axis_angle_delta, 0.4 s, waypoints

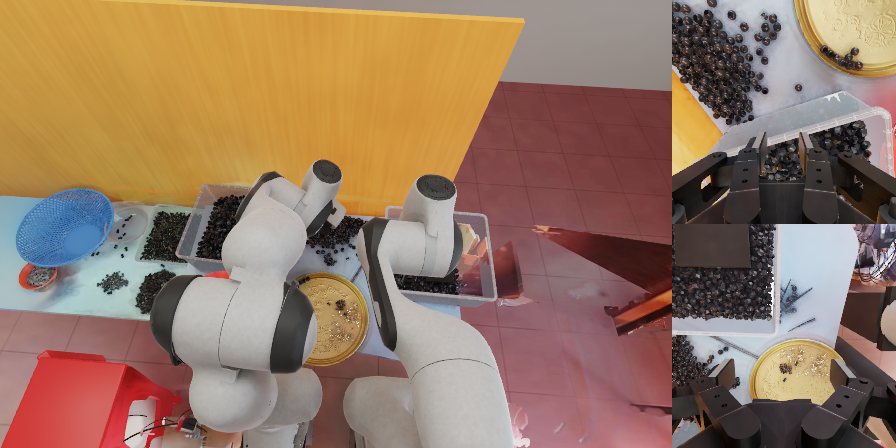R 327 -150 322, 0 2 -100, -100 -1 0, 85. L 485 130 206, 11 25 -96, -92 40 0, 30. Camera -84 -3 1178, 52 3 -86, 7 -100 1

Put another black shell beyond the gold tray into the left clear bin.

left position: -0.6 -2.2 -5.7; rotation: 0.47 -0.12 0.88 21.8; gripper: 3.0
